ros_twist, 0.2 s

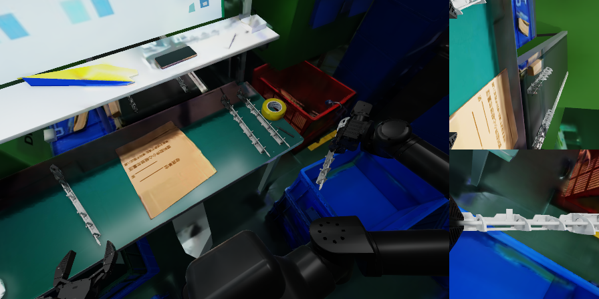R 244 -632 152, 12 -33 -94, -89 -46 4, 5. L 371 342 161, 93 -25 -27, -26 -97 1, 108. Camera 96 -1 864, 46 -26 -85, -49 -87 0

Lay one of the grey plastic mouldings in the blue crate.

right_twist: {linear: {x: -0.231, y: -0.141, z: -0.029}, angular: {x: -0.08, y: -0.05, z: -0.76}}
right_gripper: {position: 0.000}
left_twist: {linear: {x: 0.000, y: 0.000, z: 0.000}, angular: {x: 0.00, y: 0.00, z: 0.00}}
left_gripper: {position: 0.108}
